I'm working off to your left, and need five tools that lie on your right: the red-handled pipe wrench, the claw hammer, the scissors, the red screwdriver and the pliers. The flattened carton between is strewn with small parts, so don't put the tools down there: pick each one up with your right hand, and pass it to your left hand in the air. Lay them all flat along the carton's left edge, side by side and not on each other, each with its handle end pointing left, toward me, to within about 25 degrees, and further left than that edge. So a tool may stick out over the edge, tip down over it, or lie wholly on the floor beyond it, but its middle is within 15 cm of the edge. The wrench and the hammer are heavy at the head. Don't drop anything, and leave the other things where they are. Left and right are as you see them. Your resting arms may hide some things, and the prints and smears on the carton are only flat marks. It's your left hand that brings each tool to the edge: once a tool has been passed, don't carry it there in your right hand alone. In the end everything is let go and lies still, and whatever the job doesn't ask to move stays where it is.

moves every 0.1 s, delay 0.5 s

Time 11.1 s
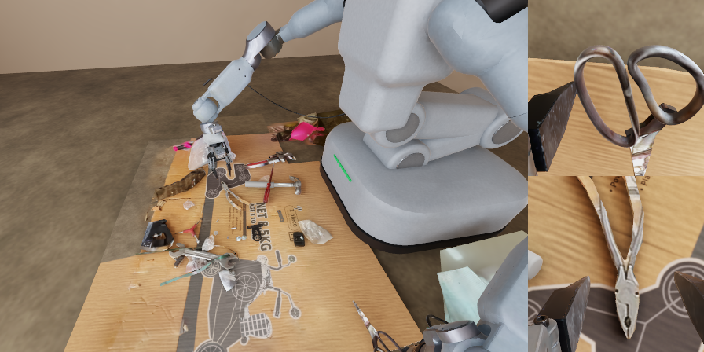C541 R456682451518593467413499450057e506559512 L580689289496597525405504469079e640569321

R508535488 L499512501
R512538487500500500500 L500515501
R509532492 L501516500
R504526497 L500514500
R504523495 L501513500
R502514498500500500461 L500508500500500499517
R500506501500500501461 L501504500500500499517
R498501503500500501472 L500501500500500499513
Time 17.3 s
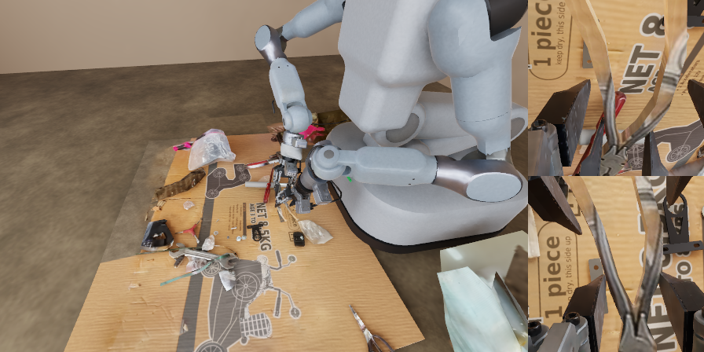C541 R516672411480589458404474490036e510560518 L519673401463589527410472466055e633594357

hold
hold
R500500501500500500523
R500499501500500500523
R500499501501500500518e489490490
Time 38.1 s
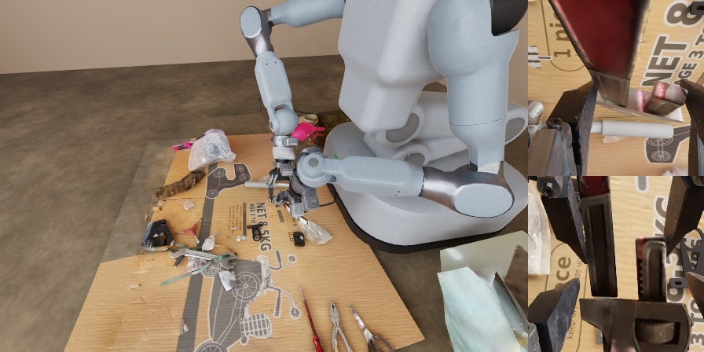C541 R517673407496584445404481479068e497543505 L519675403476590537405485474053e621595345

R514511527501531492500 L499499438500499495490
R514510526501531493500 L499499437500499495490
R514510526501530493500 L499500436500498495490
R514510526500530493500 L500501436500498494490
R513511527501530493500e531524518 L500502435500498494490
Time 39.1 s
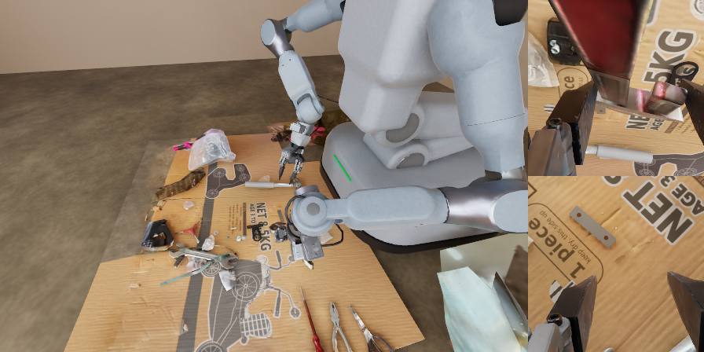C541 R523674437469589466423497563048e517556532 L519673363488590541404499473053e616588328

R509510524501527495500e523512508 L501512445501498495490
R508509522501524495500e522511507 L502512452500498496490
R507508517501517496500 L503510466501498496490
R502505512501511498500 L503508473501498496490
R502503506501506499500 L502504484
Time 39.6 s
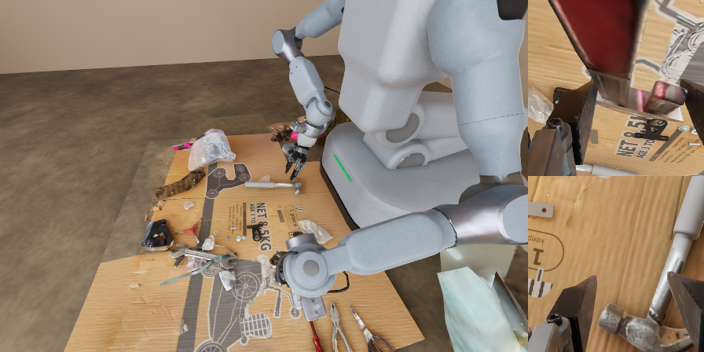C541 R529679451466593486469503595048e529565537 L519675333495590542404507473053e607584321

R501501503 L502501493
L503500497
L502500497
L502500497
L502500497
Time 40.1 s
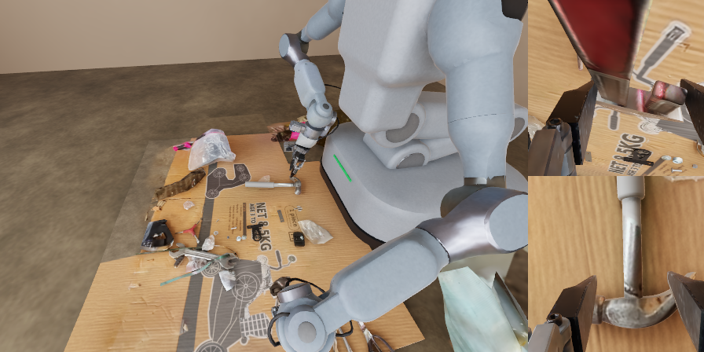C541 R532682459470595498502503600048e536569539 L519680315499590543405513472053e597583317

L502500498
L501499498
hold
hold
hold
hold
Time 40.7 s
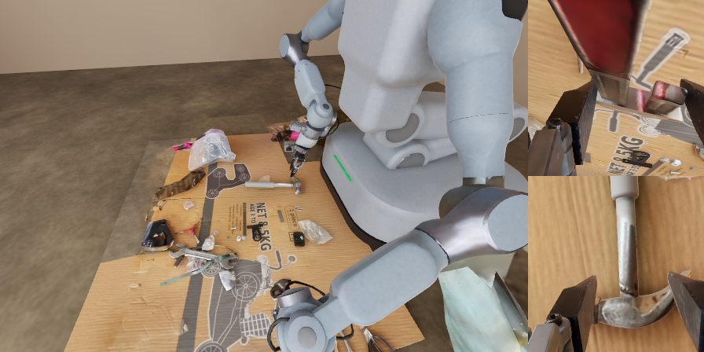C541 R532682460470595499503502600048e537569539 L519680315500590543405514472053e596583317

R496514499 L500508500
R492527499 L500516500
R491531501 L501522500
R491530503 L502524499
R493526502 L503525495
R493522502e507509496 L504526495
R494518501e507508497 L505524494
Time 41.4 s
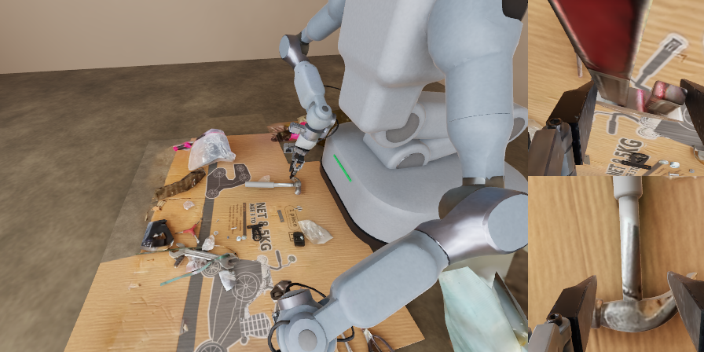C541 R531686459470595498503503600048e537570538 L519682314500590543405513471053e595583317

R495516501 L505522494
R497510501499500500460 L503514497500500500517e491505507
R499504501499500500460 L502507500499500500517e497504506
R501501501500500500470 L502504502500500499513
R500500501500500500489 L504504502
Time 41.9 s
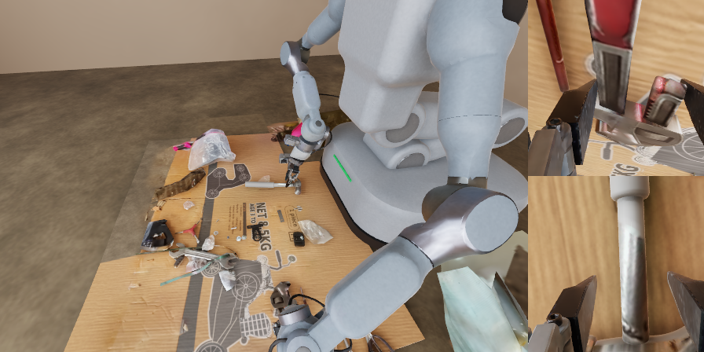C541 R527698459470595499502502600048e538575534 L520692311499590543405513471053e589584320

R500500501500500500489 L504504502
R500500500500500500489 L504504502
L503503502
L502502501
hold
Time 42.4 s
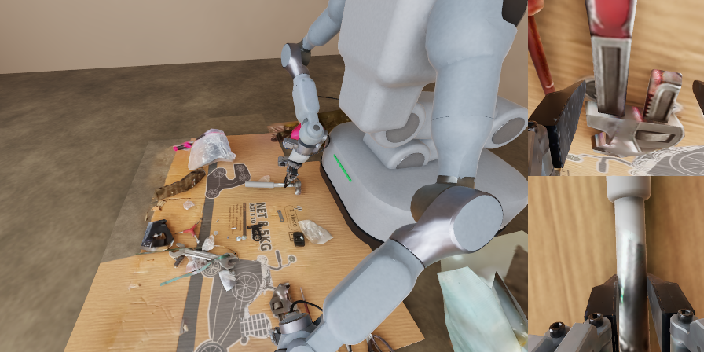C541 R526702459470595498502503600019e539577533 L519696310499590543405513471068e586585321

hold
hold
hold
hold
R500486500 L500487495
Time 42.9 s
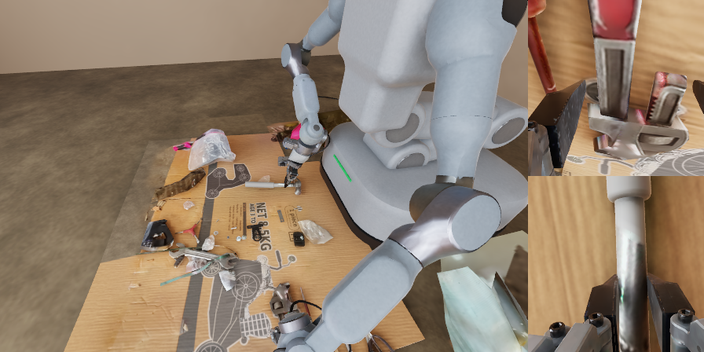C541 R526702459470595498502503600019e539576533 L520697310500590543405514471068e586585321

R500471500 L500475490
R498461494499497500490 L498466497499500503478
R497458487499495501490 L498463510498500505478
R496466482500489502490 L501468528498502505485
R497475478500484502490e495495501 L500472538498503506500
R495484475500479502490e494498497 L499473544499503507500
R495489472500476502490 L500473545499502507500
R493491469501474503490 L500474545498502507500
R493490464501471504490 L501476546498502507500
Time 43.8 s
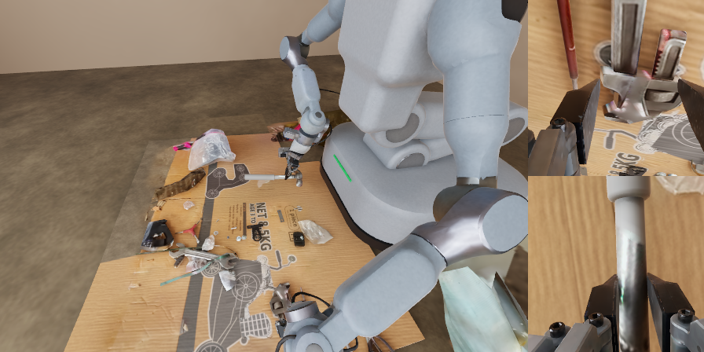C541 R526688459470595498497501600019e537571537 L521684312497591542405511471048e597584319

R493490464501470504490 L501478547499502507500
R493490466502471504490 L501479547499502506500
R491490467502471504490e482496485 L501481548498503506500
R491490466502470504490e479493483 L500482549498503507500
R491491467502471503490 L501485552499502507500
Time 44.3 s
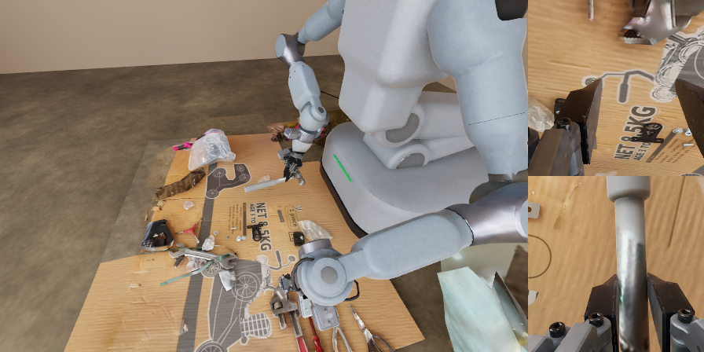C541 R525682447470595488456497590019e531569534 L521672333488591540404499473047e615584322

R490490465501471504490 L502487552499502507500
R490490467501471504490 L503491552499502507500
R491491469502471504490e460472461 L503494553500502507500e514500513
R491491471502474504490e460468457 L503496554500502507500e512501514
R488491474502476505490 L503497552499503506500
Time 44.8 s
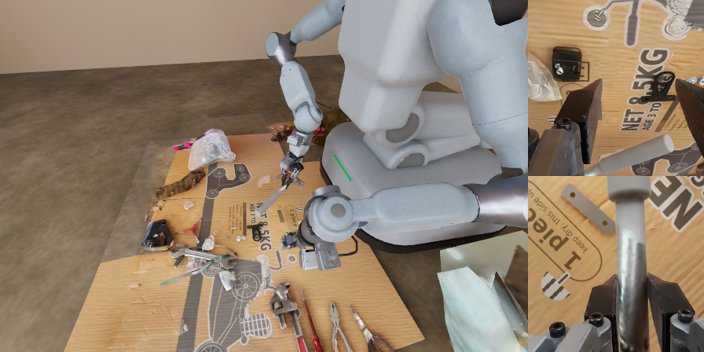C541 R522679431475594477416491553019e520566526 L522664355479591537404488476047e626584329

R490494480502480504490 L504497550500503505500
R493495482501484503490e478472465 L503497545499502506500
R495495486500488502490e481473466 L503498534500501504500
R494495489500491502490 L503498527501501502500
R495497495500495501490 L500499511
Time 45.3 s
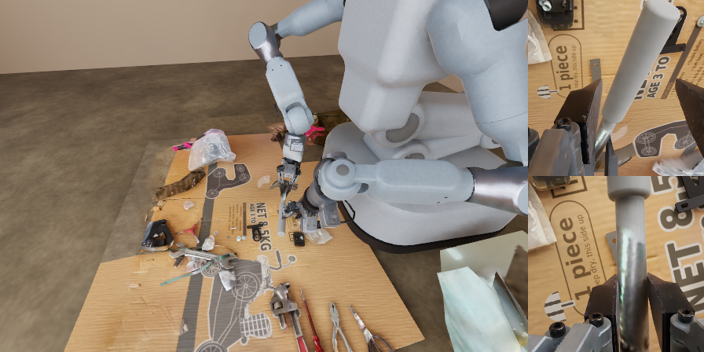C541 R520675415485594470401486506019e503556509 L522661380469588535406475479047e634586337

R497498496e496493492 L500498505
R498498497e498496494
R498497496
R499497496
R499497496
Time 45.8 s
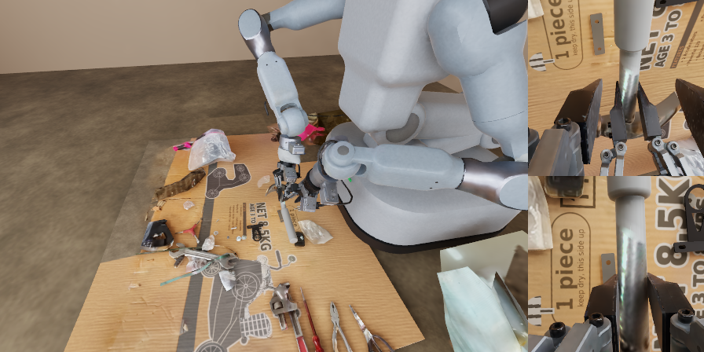C541 R518674409489594469403483483019e495545496 L524661397463586535407468482047e637588344

R499498497
R500498497
R501499498
hold
hold
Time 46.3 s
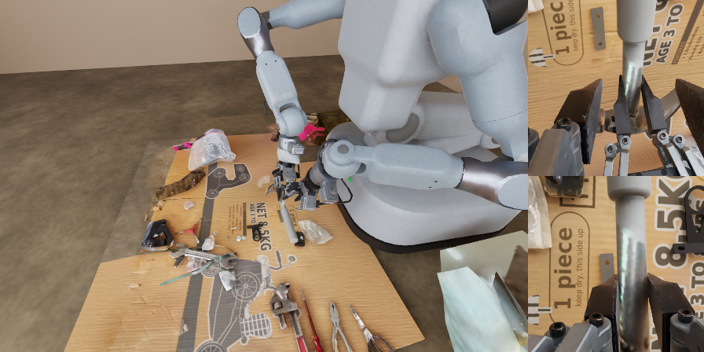C541 R517674409489594469403483482019e494544494 L524661398463586535407468482047e637588344

hold
L496511505
L491523510501501501500
Re496491487 L491527512
Re495489484 L493525509
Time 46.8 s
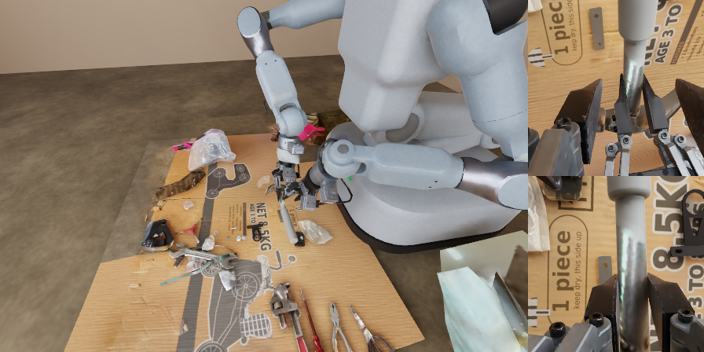C541 R517673408489594468403483482019e494543494 L523660398463586535407468482047e636588344

R498500501 L494519508
R499501503 L494517507
L497511504500500500462
Re496491487 L499505502500500500462
Re496491487 L500502501500500500473
L499501501500500500488
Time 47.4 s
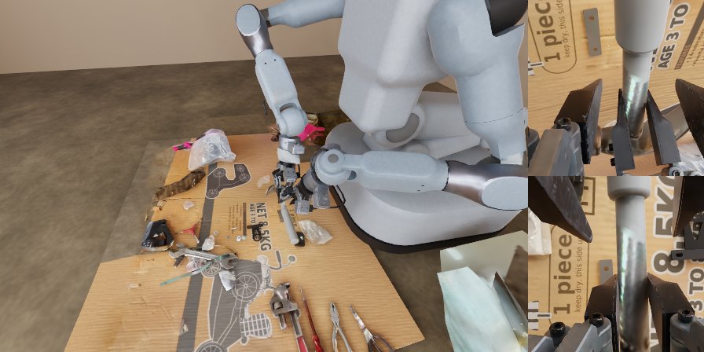C541 R517673408489594468403482482019e493541491 L520670401462585536407467482047e633591347

L499501501500500500488
L499501501500500500488
hold
hold
hold
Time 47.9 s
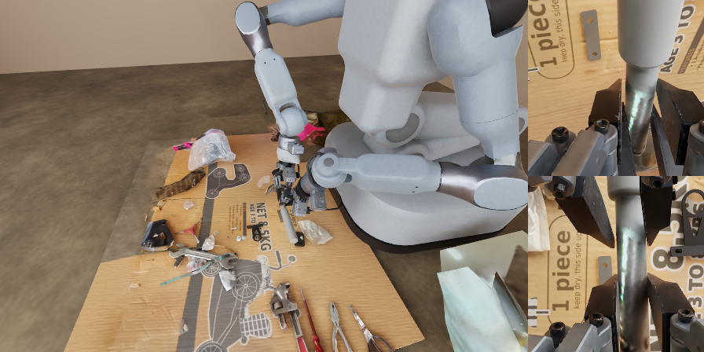C541 R517673409489594468403482482019e492539489 L519673403462585536407467482022e631593349

R500499498500500500528
R501499499500500500528
R500500502501500500522
R499501505501501500507 L499497502
R499488509 L499497502
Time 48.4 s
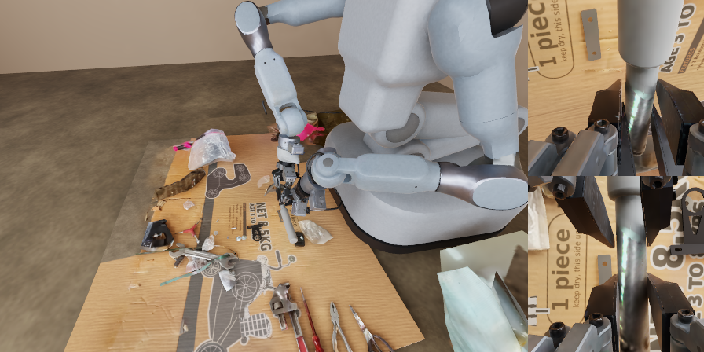C541 R517674409489594468403482482019e492539488 L518673403463585536407467482022e631593349

R501474514e496475509 L499497501
R500467523e495465515 L495499485500500499490
R498466530 L491500468
R495471538 L484502445498499498490
R494475539 L483503436498499496490
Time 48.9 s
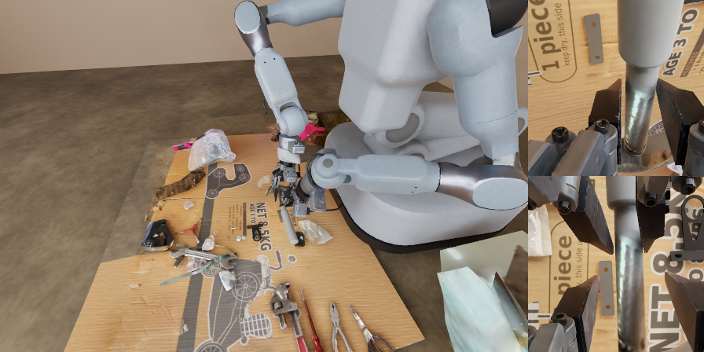C541 R517672408489594467403483482045e492537489 L519674403463586535407468482022e631593349

R495483533e504469519 L481503432499498496490
R496488525e503474509 L480503430499498496490
R497494513 L481505429498498496490
R499499506 L481504429498498496490e474499483
R500501502 L482505430499498496490e471499484
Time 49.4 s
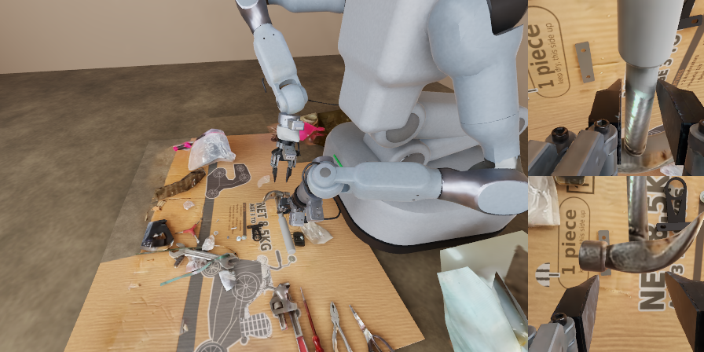C541 R516657421489594467403482482045e491522499 L515674390466587537406471482022e627592344

R500501502 L481506430499498496490
R500501502e498495491 L482509429499498495490
R500501502e498494489 L482511430499498495490
R499500502 L483516431499498496490
L484519433499498496490
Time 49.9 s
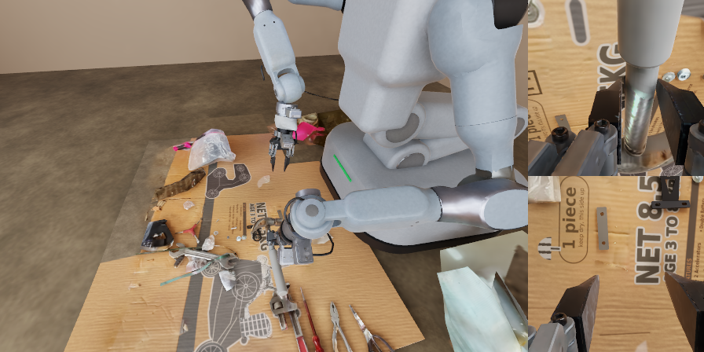C541 R515652428489594467403482482045e492513504 L506675358472589535405477481022e615591333

L487521441500497495490
L489520446500497495490
L493516459500498496490
L495512470500498497490
Re499497493 L498507485
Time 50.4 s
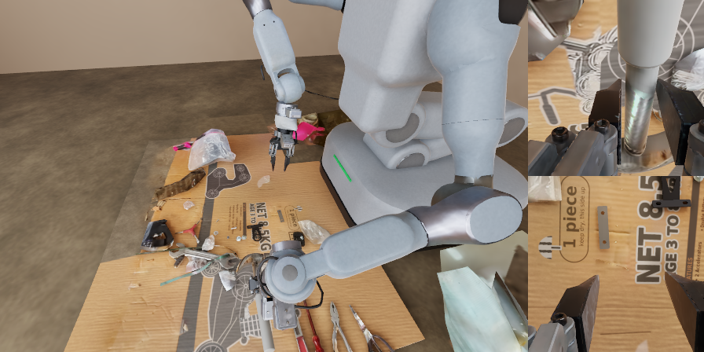C541 R515653429489594468403482482045e492512502 L496681326477591534403483481022e597588325

Re499497493 L501502493
L502500497
L501500498
L501500498
L502500497
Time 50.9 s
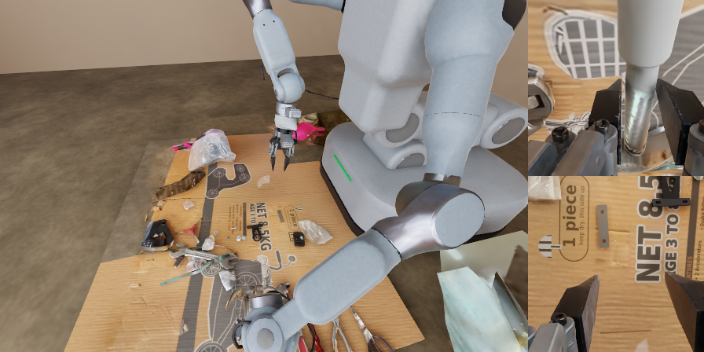C541 R515653429489594468403483482045e492512502 L491688307482592534403488479022e578585322

L501500498
L501499498
L500499498
hold
hold
hold
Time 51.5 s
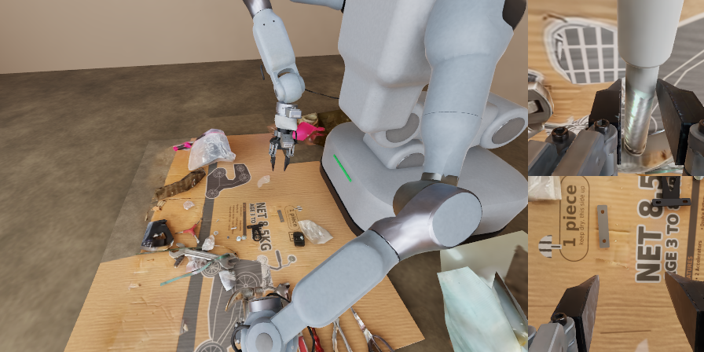C541 R515653429489594468403483482045e491511500 L491689306482592534403489478022e576584322

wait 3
L501509500
L501518500
L502523502
L501522504
L500513502501500499519
L500505502500500499519
L500502502500500500515
L504504503500500499505
L505504503
